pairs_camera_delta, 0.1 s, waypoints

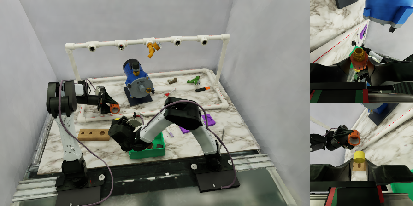R -188 108 1003, -25 -54 81, 67 51 54, 37. L -226 18 1086, 92 11 38, 31 -78 -54, 52. Camera 886, 0 -72 -70

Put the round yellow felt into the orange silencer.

R: position x=-14 y=-31 z=-2 rotation rx=+3.0 ry=-1.8 rz=+3.7 grip=-37 | L: position x=-3 y=+1 z=+5 rotation rx=-1.7 ry=-1.0 rz=+0.4 grip=-41
